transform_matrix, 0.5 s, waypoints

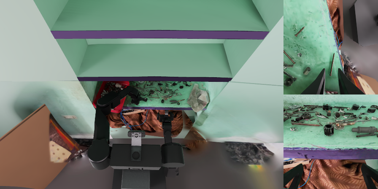R 444 -230 12, 94 1 -34, 1 -100 0, 99. L 527 20 24, -2 -13 -99, -97 22 -1, 22. Camera -166 -35 1258, 54 1 -84, 1 -100 0
right matrix: 0.343 0.007 0.939 0.444 0.001 -1.000 0.007 -0.230 0.939 -0.002 -0.343 0.012; gripper: 0.099
left matrix: -0.222 -0.975 -0.023 0.527 -0.967 0.223 -0.126 0.020 0.128 -0.006 -0.992 0.024; gripper: 0.022

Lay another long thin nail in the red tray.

right gripper: 0.100
left matrix: -0.208 -0.978 -0.019 0.526 -0.970 0.209 -0.124 0.018 0.125 -0.007 -0.992 0.005; gripper: 0.023
